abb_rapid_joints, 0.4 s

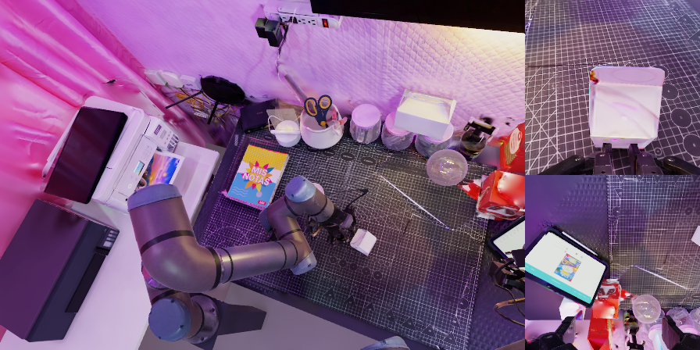R joints 44 -126 111 -95 -71 -41, 374 -425 419, 47 -1 -88, 3 100 0, 88. L joints 44 -61 118 -165 -117 -127, 420 -66 24, -13 -51 -85, -97 23 0, 20. Camera 192 -152 1210, 27 35 -90, 33 -91 -25
T_ROB_R: MoveAbsJ [43.8,-125.7,110.5,-94.8,-71.0,-40.8], vmax, fine, tool0;
T_ROB_R: g_MoveTo 87.6;
T_ROB_L: MoveAbsJ [44.0,-61.1,117.6,-165.3,-117.2,-126.8], vmax, fine, tool0;
T_ROB_L: g_MoveTo 20.4;

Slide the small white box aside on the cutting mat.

T_ROB_L: MoveAbsJ [39.3,-60.3,118.4,-172.2,-112.6,-139.4], vmax, fine, tool0;
T_ROB_L: g_MoveTo 19.7;
